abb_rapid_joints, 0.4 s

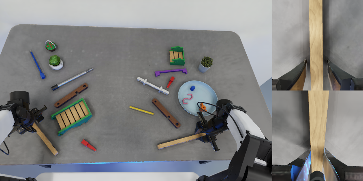R joints -18 92 51 -55 -14 55, 229 -337 18, -7 26 -96, -96 -26 0, 16. L joints 12 88 45 -33 -7 -31, 278 381 15, 18 17 -97, 70 -72 0, 31. Camera 3 -1 842, 48 -7 -88, -1 -100 8
T_ROB_R: MoveAbsJ [-18.0,91.8,51.2,-55.0,-13.7,55.2], vmax, fine, tool0;
T_ROB_R: g_MoveTo 15.9;
T_ROB_L: MoveAbsJ [11.9,88.0,45.2,-33.0,-7.0,-30.9], vmax, fine, tool0;
T_ROB_L: g_MoveTo 31.1;

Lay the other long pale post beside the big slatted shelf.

T_ROB_R: MoveAbsJ [-17.8,88.2,56.0,-63.0,-13.4,55.3], vmax, fine, tool0;
T_ROB_R: g_MoveTo 0.0;
T_ROB_L: g_MoveTo 31.7;
